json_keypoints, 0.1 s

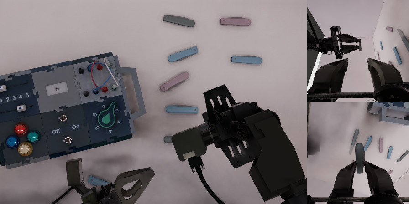R 300 -207 194, 1 0 -100, 94 33 1, 22. L 206 -61 196, 50 -87 0, -1 -1 -100, 44. Camera 301 -4 844, 8 -11 -99, -4 -99 11
{"right": {"points": [298.8, -207.5, 314.3, 279.9, -214.1, 194.1, 319.8, -200.2, 194.5]}, "left": {"points": [146.5, 43.3, 195.9, 205.8, -61.1, 164.3, 206.3, -60.7, 227.9]}}

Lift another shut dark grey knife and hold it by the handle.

{"right": {"points": [279.9, -178.6, 321.2, 271.6, -182.1, 201.1, 290.0, -174.2, 201.3]}, "left": {"points": [155.4, 27.2, 192.9, 215.3, -76.9, 161.1, 215.9, -76.4, 225.3]}}
